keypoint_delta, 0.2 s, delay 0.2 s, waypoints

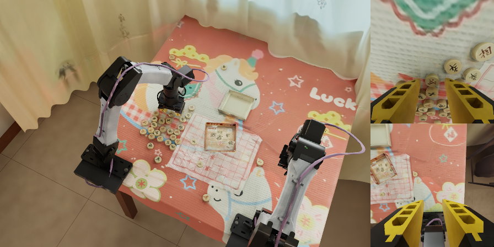R 339 997 453, 15 94 29, 89 0 -45, 34. L -59 1202 790, -1 100 1, 96 1 -29, 44. Camera 1223, 0 85 52, 100 0 0

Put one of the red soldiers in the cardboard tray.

R500500500496500502504500498 L500502499492500501501499499
